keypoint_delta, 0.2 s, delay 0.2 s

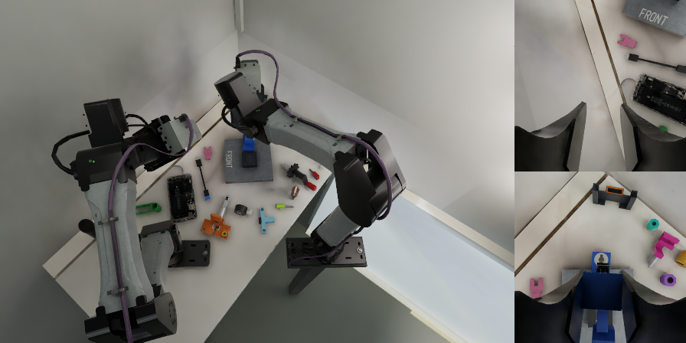R -20 673 542, -3 57 82, 100 -2 5, 34. L -207 607 391, 38 64 67, 43 51 -74, 36. Camera 837, 1 88 47, 100 -1 0

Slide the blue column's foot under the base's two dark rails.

R501497501510497500481498500 L500500500514492494516502490
